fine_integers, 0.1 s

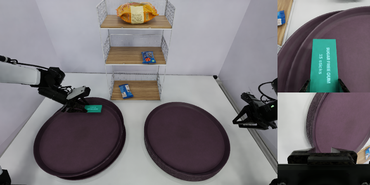R 247 -379 149, 19 49 -85, 7 86 50, 33. L 363 256 93, 8 -72 -69, -100 -5 -7, 37. Camera -84 5 589, 75 0 -66, 1 -100 1
24669,-37889,14938,1708,28661,7680,3317,36348,25619,9340,17840,-17580,8373,3701

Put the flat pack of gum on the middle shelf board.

24645,-37884,14914,1716,28670,7683,3418,37687,22180,15815,18510,-15534,11979,2108
